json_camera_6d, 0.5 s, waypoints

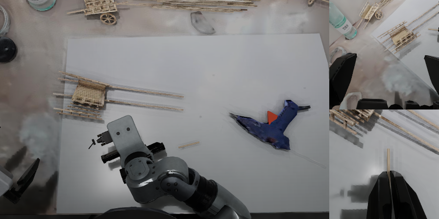R -80 54 839, -27 -44 86, 92 -37 9, 2. L -257 67 681, 42 -67 61, 68 68 28, 81. Camera 876, 5 -16 -99
{"right": {"position": [-0.080, 0.054, 0.839], "rotation": [-0.277, -0.816, -0.508, 0.923, -0.372, 0.095], "gripper": 0.002}, "left": {"position": [-0.257, 0.067, 0.681], "rotation": [0.604, -0.298, -0.739, 0.677, 0.681, 0.279], "gripper": 0.081}}

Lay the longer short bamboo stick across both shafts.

{"right": {"position": [-0.021, 0.005, 0.834], "rotation": [-0.049, -0.874, -0.483, 0.990, -0.105, 0.091], "gripper": 0.000}, "left": {"position": [-0.257, 0.067, 0.681], "rotation": [0.605, -0.297, -0.739, 0.676, 0.681, 0.281], "gripper": 0.082}}
